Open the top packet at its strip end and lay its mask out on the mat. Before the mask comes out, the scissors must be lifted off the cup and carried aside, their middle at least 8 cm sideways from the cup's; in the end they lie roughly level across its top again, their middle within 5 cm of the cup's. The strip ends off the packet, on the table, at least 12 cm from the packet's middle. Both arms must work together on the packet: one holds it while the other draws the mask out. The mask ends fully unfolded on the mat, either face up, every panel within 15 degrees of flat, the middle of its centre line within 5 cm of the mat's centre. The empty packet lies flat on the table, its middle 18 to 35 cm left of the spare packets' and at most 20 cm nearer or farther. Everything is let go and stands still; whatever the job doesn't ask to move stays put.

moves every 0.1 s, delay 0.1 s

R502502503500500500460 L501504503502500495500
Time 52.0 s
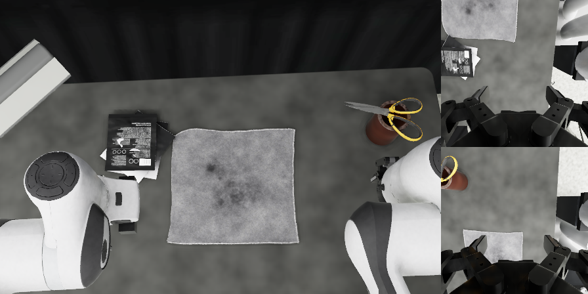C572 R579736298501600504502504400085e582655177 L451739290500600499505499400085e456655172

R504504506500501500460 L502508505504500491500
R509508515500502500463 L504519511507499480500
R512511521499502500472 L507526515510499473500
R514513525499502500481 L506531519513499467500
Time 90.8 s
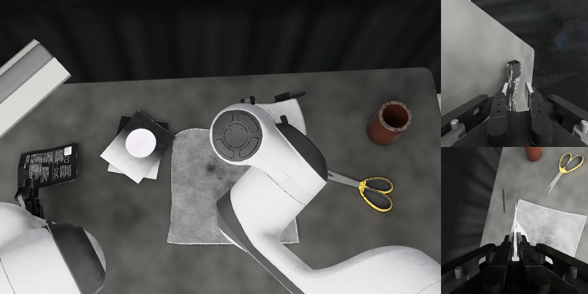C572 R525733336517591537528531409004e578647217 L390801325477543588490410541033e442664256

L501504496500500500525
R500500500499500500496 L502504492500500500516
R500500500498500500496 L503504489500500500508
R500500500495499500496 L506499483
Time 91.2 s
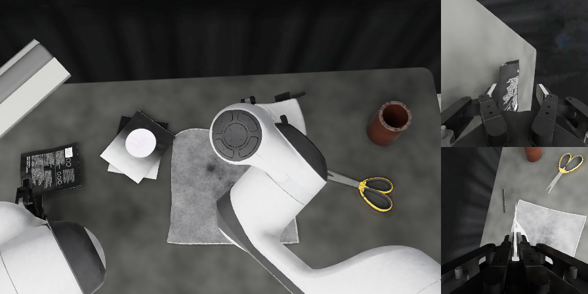C572 R525733336518592536528530409004e578647217 L390803323477543587489410542058e441663255

R500500499492499500496 L508493479e493489482
R500499499490500500496 L516477478501501501500e498476463
R499499500489500500496 L520465479
R499500499488499500496 L530462489503509505500
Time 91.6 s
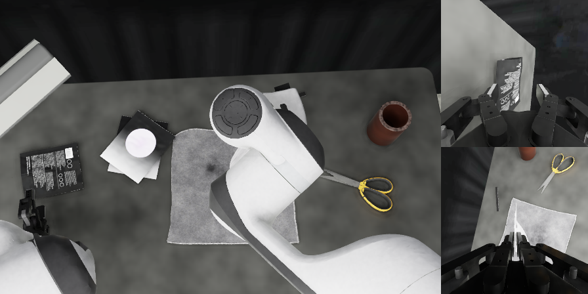C572 R525733335518595524529519406004e576647221 L395796315477542588490409540058e441658246

R499500500488499500496 L535465498504516510500
R499500499489499500496 L536474508507523515500
R499499499490499500496 L539480514509528519500
R500499499493500500496 L540483518510531519500
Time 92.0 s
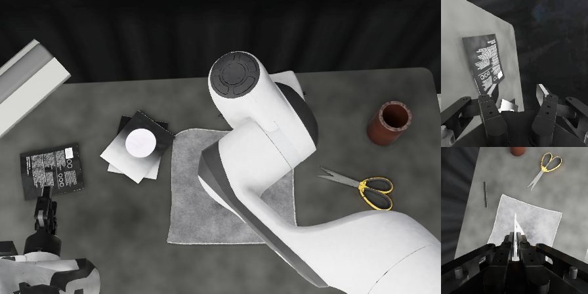C572 R525734335518598510530504405004e573648227 L411783318499530595522407529058e442652234

R500499500495500500496 L538485517509530519500
L538482518509531520500
L539483517509531520500
L538485516509531520500
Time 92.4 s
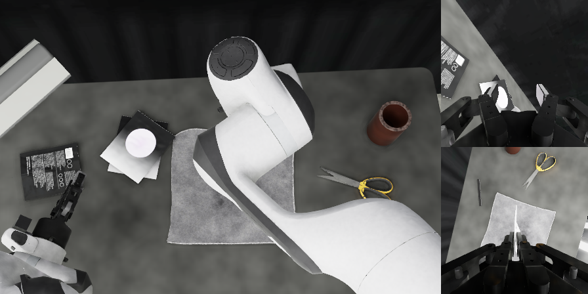C572 R525734335519598506530500405004e572649229 L428776325535522591555417499058e443653236

L538485516510530520500
L543488511513528518500
L548491506517527516500
L555497497522525512500
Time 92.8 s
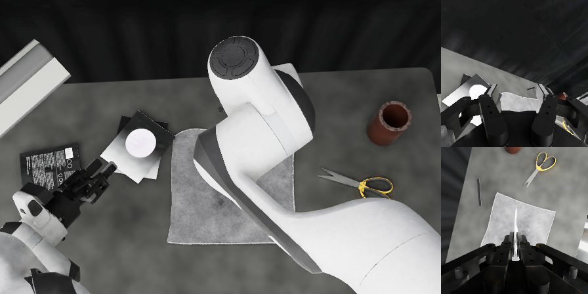C572 R525734335518598505530500405004e572649229 L447770330565519574567439457058e445654240

L558499494525524510500
L561501491526524508500
L561501492526523508500
L556500493526522508500
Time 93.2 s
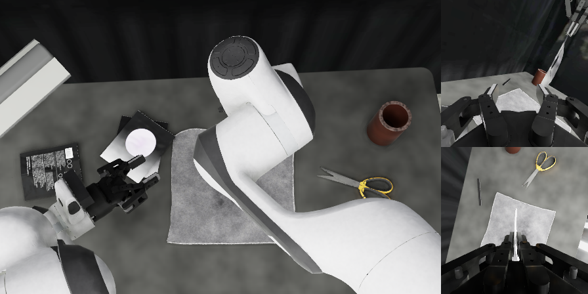C572 R525733335518598505530500405004e572649229 L473770327586504551550471418058e448659250

L554501492524521507500
L537500494517515505500
L524500497511510504500e502504505
L507500497505504502500
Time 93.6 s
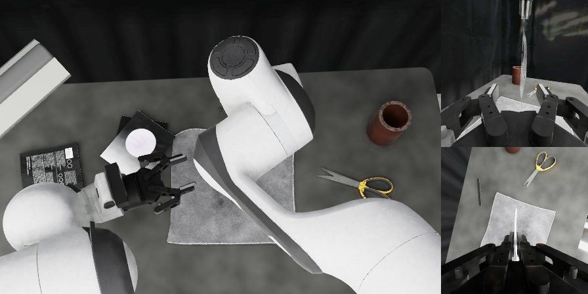C572 R525733335518598505530500405004e572649229 L490770325595500531531499405058e451663257

hold
L498500499
hold
hold
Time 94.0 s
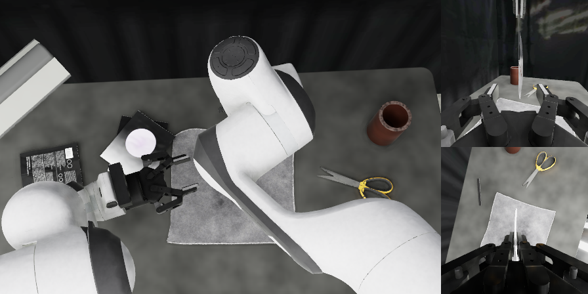C572 R525733335518598505530500405004e572649229 L491770325595500530530500405058e451663257

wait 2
L503500501500500501478
L507501502500500500478
L518501505500500500482
L525502508500500500491
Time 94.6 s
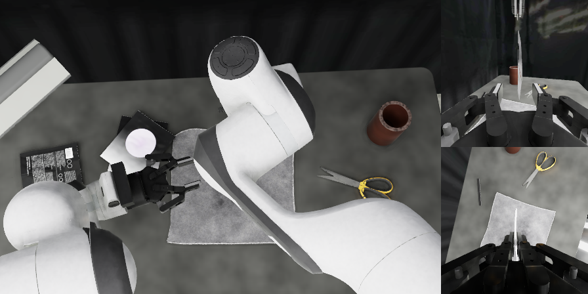C572 R525733335518598505530500405004e572649229 L493770325596500530530500404037e452663257

L529503510
L527503511
L521503509
L517502507
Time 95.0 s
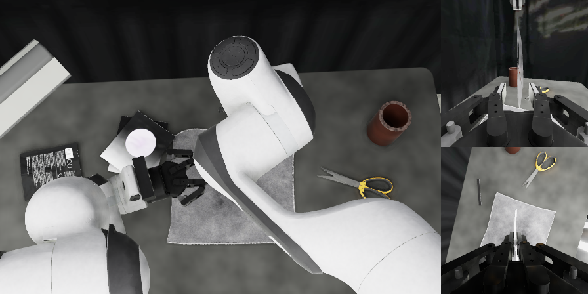C572 R525733335518598505530500405004e572649229 L504771329596500529529500404036e455663257

L510501505
L506501504
L502501502
L501501501
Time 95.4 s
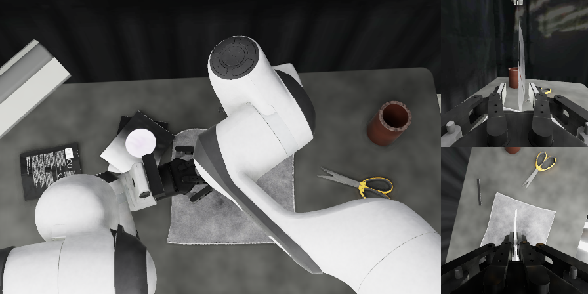C572 R525733335518598505530500405004e572649229 L507771330596500529529500404036e457664258

hold
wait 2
L501501501500499500464
L501500501500499500464
L500500500500500500467
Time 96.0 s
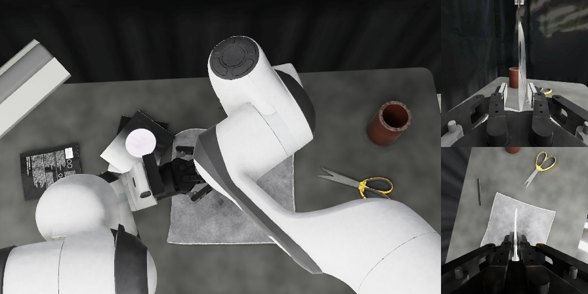C572 R525733335518598505530500405004e572649229 L508771330595500530530500405024e457664258

L500500499500500500476
L499500499500500500485
L499500500500500500494
L499499501500500500495
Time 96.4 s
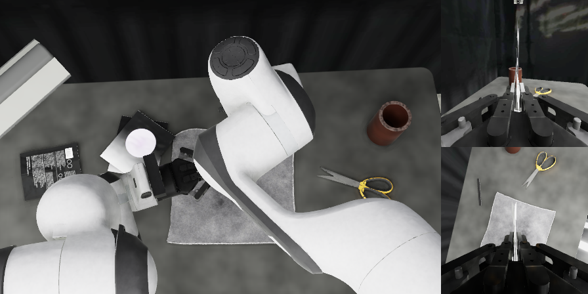C572 R525734335518598505530500405005e572649229 L508771330595500530530500405005e457664258

L499499501500500500495
L499499500500500500514
L499498500500500500510
L498495500500500500509
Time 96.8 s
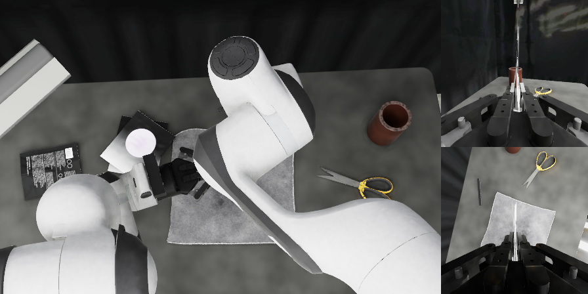C572 R525734335518598505530499405005e572649229 L507771330595500530530500405015e457663257

L499492498
L499495498
L500499498
L501501499
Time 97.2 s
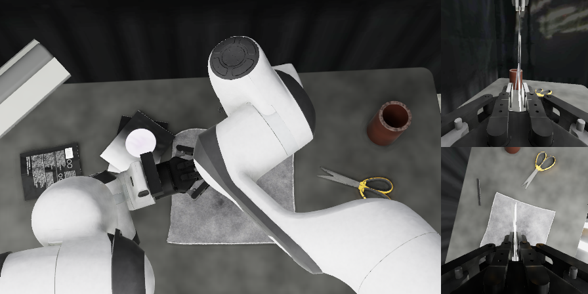C572 R525733335518598505530500405005e572649229 L506768330595500530530500405015e456662256

L501501499
L501501499
L501501499
hold
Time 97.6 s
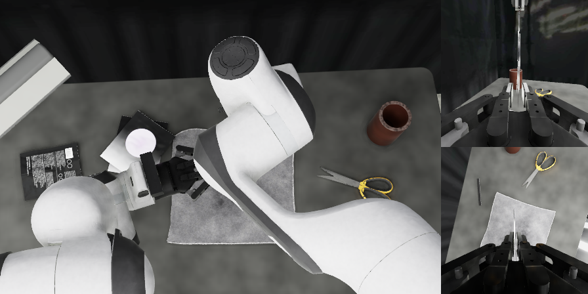C572 R525733335518598505530500405005e572649229 L507769330595500530530500405015e456662256

hold
hold
L500501500500500500485
L500500500500500500485
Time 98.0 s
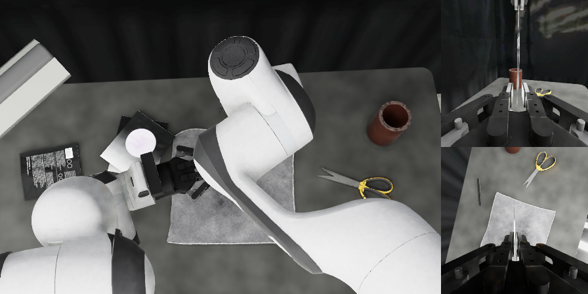C572 R525733335518598505530500405005e572649229 L507769330595500530530500405012e457662256

L500500500500500500488
L500500501499500499495
L500500501499499499495
L499500501500499500495
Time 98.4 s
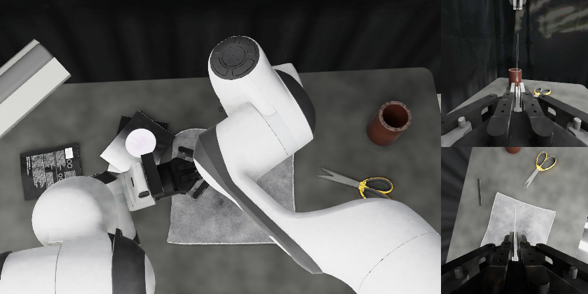C572 R525733335518598506530500405004e572649229 L507769329596500529529500404005e457662256

hold
hold
hold
hold
R500500499500500500519
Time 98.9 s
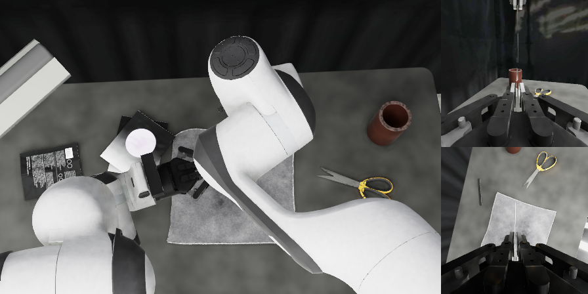C572 R525733335518598506530500405004e572649229 L507769330595500530530500405005e457662256

R500500499500500500519
R500495499500500500517
R499489501501500500509 L503499497
R510486503 L503499498499501500495
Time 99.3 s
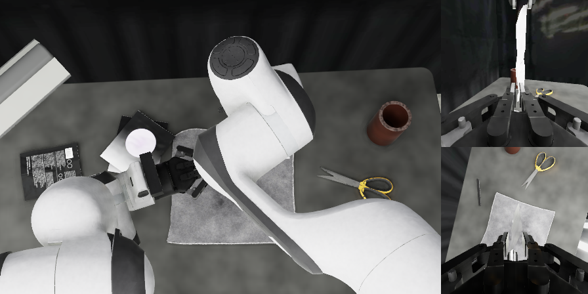C572 R525732335518598506530500405023e573648228 L506769330595500531531500405005e457662256

R522488505 L502499499
R542494509 L505499500491497504495
R554500510 L509498501484494506495
R558507509501501501500 L516493503479491510495
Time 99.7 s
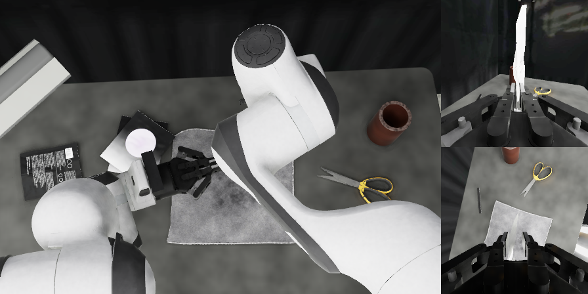C572 R540729337519598505530499404023e576648226 L508769330594509534535489407005e458659250

R555511508501503502500 L518493503475491510495
R549521501501507503500 L517496504473490511495
R547528495501511503500 L517495504474490511495
R543537489501514504500 L516496504474490511495
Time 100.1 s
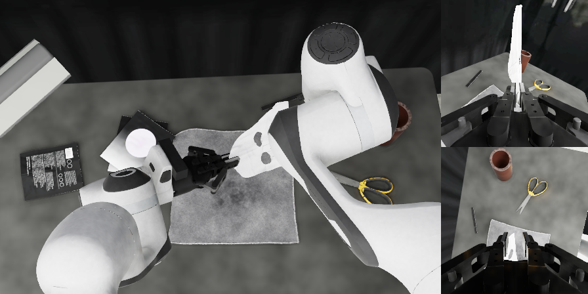C572 R562737337516599503519500402023e580647222 L515767331585536538551463422005e461652235

R541539488501515505500 L516495504473490511495
R541539489502516506500 L515495504473490511495
R542539489502516506500 L516495504473491512495
R542539488502516505500 L514496502477493510495
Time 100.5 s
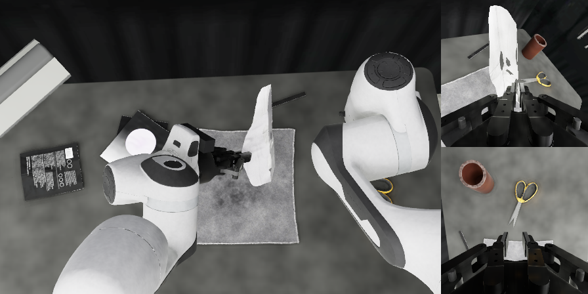C572 R580753332510600500495501400023e583647221 L522764332572562530567447448005e463650229

R523523494501509503500 L508498502483494507495
R524523495501509503500 L509498502483494507495
R512512499501507502500 L507500501487496505495
R529526494501510503500 L512498503482495508495
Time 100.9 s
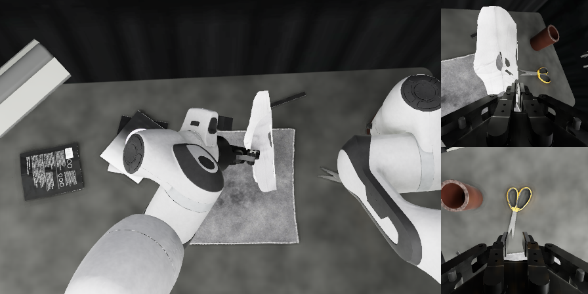C572 R591763328505600499481500402023e585647222 L525763333563575520576444467005e465650229

R533533492501513504500 L512497503479493508495
R526526494501509503500 L510498502482494508495
R519527498501505501500 L511496504482493508495
R510529500501507502500 L511499501476491510495
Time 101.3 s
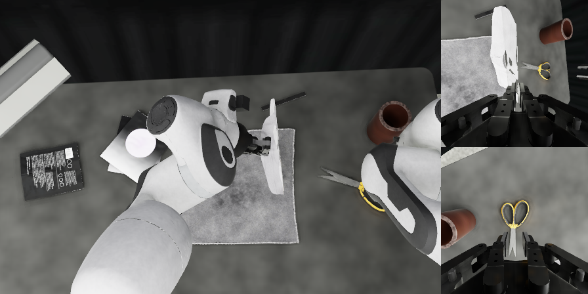C572 R601773325502600499468500405023e586648228 L529762333555583505583446490005e467652234

R513546498501506502500 L515496503473492512495
R510550501 L516493507475492511495
R498542504 L510497503482494507495
R498538504 L506499503488496505495
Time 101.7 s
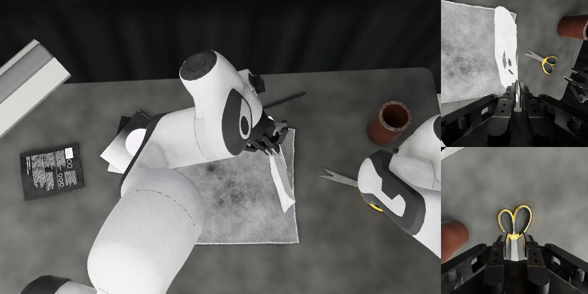C572 R604792324500600499463499407023e584651239 L535760334543588481590460517005e471655241

R502528503 L502499501495498502495
R502519503
R500505504
R501501503
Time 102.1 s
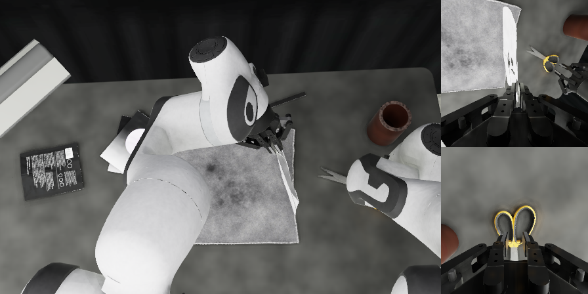C572 R604800324500600500463499407023e582654247 L535759334542588478590462520005e472657244

R502500502
R501500502
R500500502
R501500502
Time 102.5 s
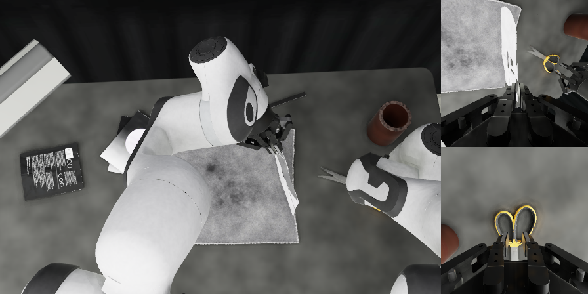C572 R604800324500600500463500407023e582654247 L535760334542588478591462520005e472657244

hold
hold
hold
hold
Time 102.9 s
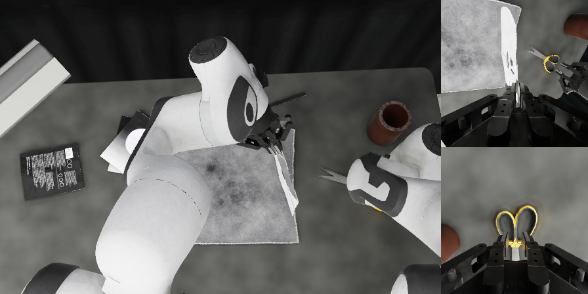C572 R604800324500600500463500407023e582654248 L535760334542588478590462520005e472657244

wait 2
R500502500 L497504499500500498495
R500505500 L493508498500500496495
R500510500 L483516496502500492495
R500514500 L476521495503500489495
R500515500 L471524493503500488495
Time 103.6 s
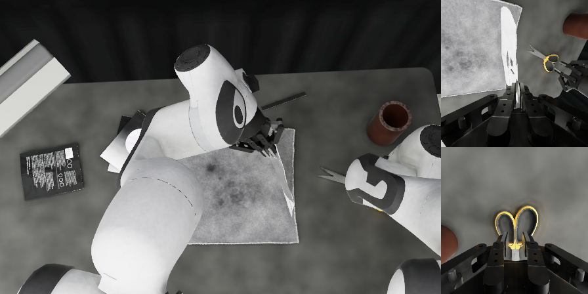C572 R604804324500600500463500407023e582656251 L530765333551584480586453519005e470657245

R500514500 L471526492502500489495
R500511501 L472531492502500491495
R500509501 L474526493502500491495
R500508501 L473523494502500491495
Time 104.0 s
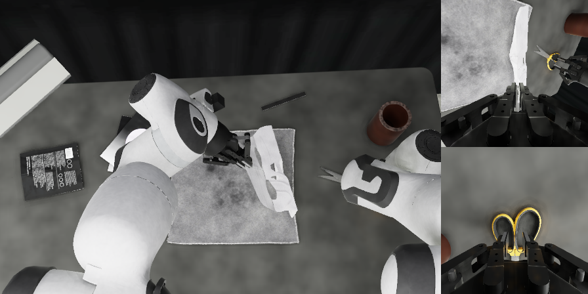C572 R604809324500600500463500407023e582658255 L518776330562577482579441517005e466657247

R500508500 L473524494502500491495
R500507500 L474528494502500491495
R500507500 L475528495502500492495
R499504501 L477526495502500492495
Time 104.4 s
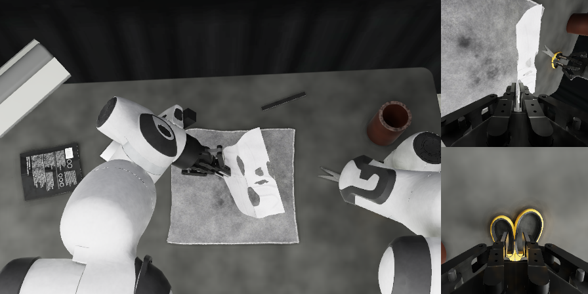C572 R604812324500600500463500407023e582660257 L506788328571569484571431516005e463660252

R500503501 L477524495501500492495
L481520496501501493495
L483517497501501494495
L488513498501500495495
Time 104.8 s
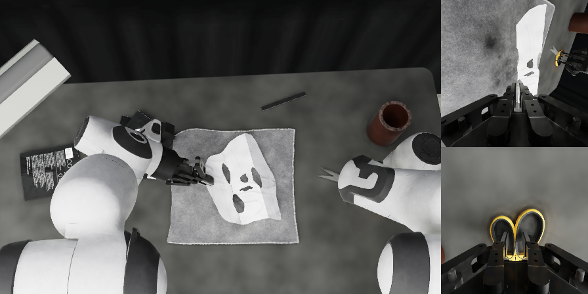C572 R604813324500600500463500407023e582660258 L497797326577562485564425514005e459665259

L488511497501500495495
L491508499501500497495
L494505500
hold
